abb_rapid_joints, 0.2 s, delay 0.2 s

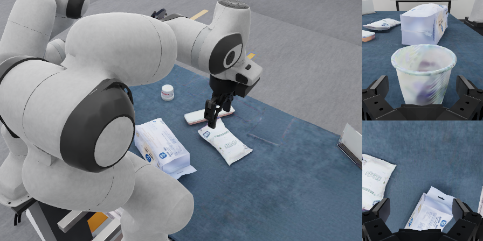R joints 1 -36 1 -153 1 115 42, 340 -232 292, -3 0 -100, -100 -8 3, 78. L joints 6 42 33 -128 -60 80 134, 335 301 50, -2 -96 -27, -100 2 0, 85. Camera -296 -593 963, 57 45 -69, 62 -79 0
T_ROB_R: MoveAbsJ [0.9,-35.9,1.3,-152.8,1.0,114.7,42.2], vmax, fine, tool0;
T_ROB_R: g_MoveTo 77.9;
T_ROB_L: MoveAbsJ [5.6,42.2,32.9,-128.4,-59.9,79.9,134.3], vmax, fine, tool0;
T_ROB_L: g_MoveTo 84.9;

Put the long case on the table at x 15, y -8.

T_ROB_R: MoveAbsJ [5.8,-13.8,2.6,-143.6,1.1,128.4,32.3], vmax, fine, tool0;
T_ROB_R: g_MoveTo 78.0;
T_ROB_L: MoveAbsJ [9.1,40.8,36.2,-123.6,-54.4,74.2,132.0], vmax, fine, tool0;
